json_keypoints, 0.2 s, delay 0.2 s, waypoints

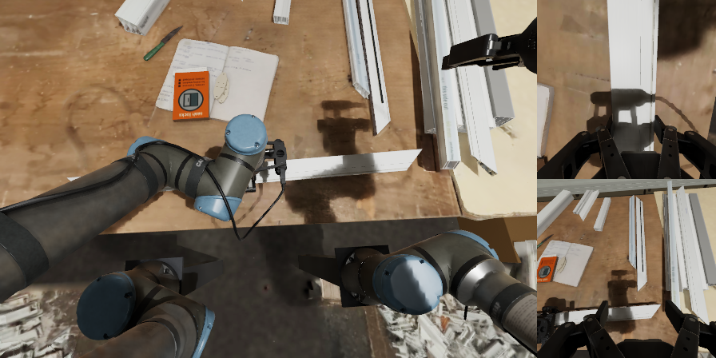R 370 -373 395, 50 0 -87, -3 -100 -1, 87. L 308 20 26, 6 0 -100, -100 -4 -6, 63. Camera 82 0 728, 28 -5 -96, -6 -100 3
{"right": {"points": [310.4, -372.3, 499.1, 371.6, -319.3, 395.7, 368.9, -426.2, 394.5]}, "left": {"points": [300.6, 19.9, 145.4, 266.7, 17.9, 23.0, 349.9, 21.6, 28.4]}}

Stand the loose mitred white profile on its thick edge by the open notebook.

{"left": {"points": [366.4, 47.7, 225.8, 327.4, 46.0, 110.2, 370.5, 47.3, 103.9]}}
